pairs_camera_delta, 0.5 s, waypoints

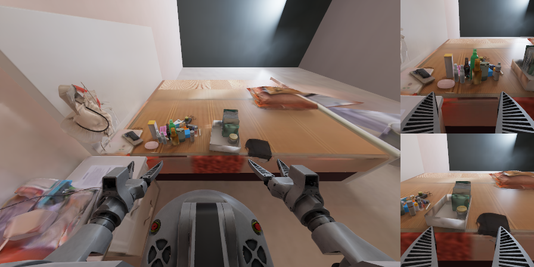R 285 127 500, 0 -34 94, 100 -1 0, 119. L -239 136 506, -1 -34 94, 100 -1 1, 119. Base. Camera 643, 0 -75 -66

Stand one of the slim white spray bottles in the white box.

base forward=+25 left=-3 turn_left=+0.0
